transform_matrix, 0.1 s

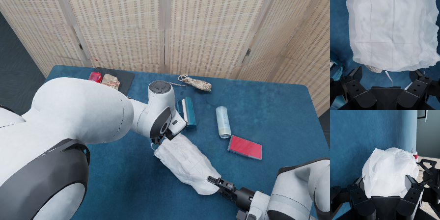R 278 -188 61, 41 80 -44, 19 40 90, 70. L 455 10 66, -7 -8 -99, -76 65 0, 85. Camera 116 -18 853, 52 6 -85, 11 -99 0
right matrix: -0.895 0.186 0.406 0.278 0.446 0.395 0.803 -0.188 -0.011 0.899 -0.437 0.061; gripper: 0.070
left matrix: -0.648 -0.759 -0.070 0.455 -0.754 0.652 -0.082 0.010 0.108 0.000 -0.994 0.066; gripper: 0.085

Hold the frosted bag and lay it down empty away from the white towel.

right matrix: -0.897 0.189 0.399 0.279 0.441 0.397 0.805 -0.186 -0.006 0.898 -0.439 0.055
left matrix: -0.650 -0.757 -0.068 0.453 -0.753 0.653 -0.078 0.008 0.103 0.001 -0.995 0.052
